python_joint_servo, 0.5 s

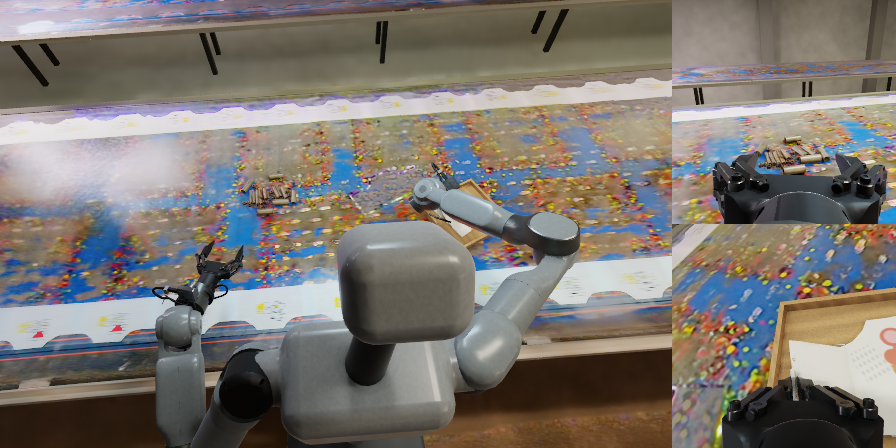R joints 28 41 -80 86 146 29 66, 650 -391 52, 50 -45 -74, -83 -50 -26, 9. L joints 99 -57 -74 -134 -42 34 20, 417 344 214, 94 -23 -25, -24 -97 0, 89. Camera -156 43 1164, 54 -2 -84, -7 -100 -2
right.servo_j([0.487, 0.713, -1.393, 1.501, 2.552, 0.503, 1.153])
right.gripper.move(0.009)
left.servo_j([1.724, -0.999, -1.286, -2.338, -0.739, 0.594, 0.354])
left.gripper.move(0.089)

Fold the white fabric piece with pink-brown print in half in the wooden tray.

right.servo_j([0.467, 0.724, -1.394, 1.484, 2.551, 0.509, 1.136])
right.gripper.move(0.000)
